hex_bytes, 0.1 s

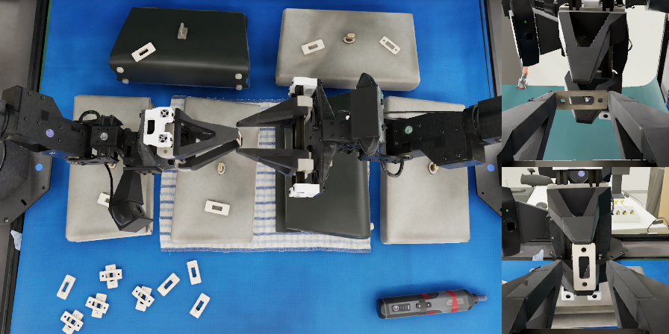R -11 552 159, -100 -8 1, 1 0 100, 30. L -30 555 154, 100 -8 -2, 8 100 1, 36. Camera 778, -1 98 21, 100 1 0

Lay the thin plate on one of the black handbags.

8087F77FD8078128057C1800800800800800800942
